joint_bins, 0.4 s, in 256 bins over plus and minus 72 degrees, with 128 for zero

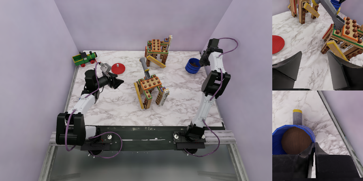R joints -17 134 125 -48 8 12, 532 -482 116, 47 -30 -83, -52 -85 1, 4. L joints -4 72 36 24 48 -4, 339 158 205, 61 -78 -14, -75 -62 23, 66. Camera -161 69 939, 48 -3 -87, -1 -100 2

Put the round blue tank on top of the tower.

133 110 139 92 118 115 0 124 127 127 132 134 135 192
